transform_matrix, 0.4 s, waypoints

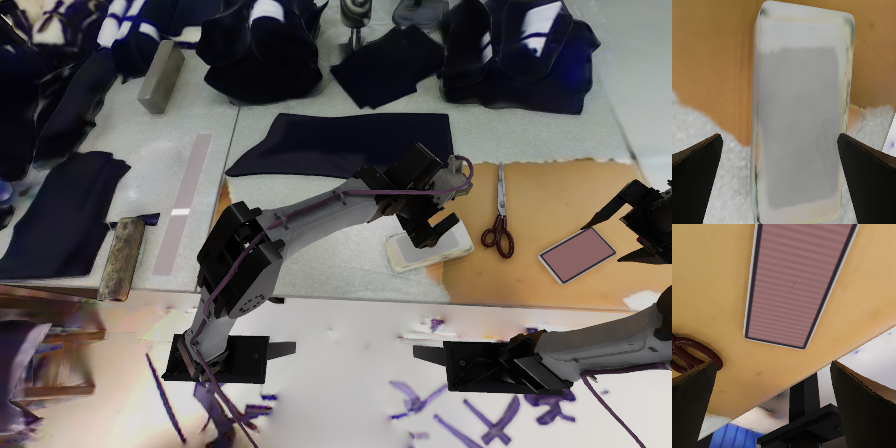R 247 -527 110, 11 -5 -99, -77 -64 -5, 86. L 286 -160 80, 2 -69 -72, -92 -29 25, 87. Camera 41 7 695, 38 6 -92, 2 -100 -6
right matrix: 0.633 -0.766 0.112 0.247 -0.766 -0.641 -0.053 -0.527 0.113 -0.052 -0.992 0.110; gripper: 0.086
left matrix: 0.384 -0.923 0.022 0.286 -0.661 -0.292 -0.691 -0.160 0.644 0.251 -0.723 0.080; gripper: 0.087

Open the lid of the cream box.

right matrix: 0.633 -0.766 0.111 0.247 -0.766 -0.641 -0.052 -0.527 0.111 -0.052 -0.992 0.110; gripper: 0.087
left matrix: 0.351 -0.936 0.029 0.279 -0.651 -0.266 -0.711 -0.172 0.673 0.231 -0.702 0.069
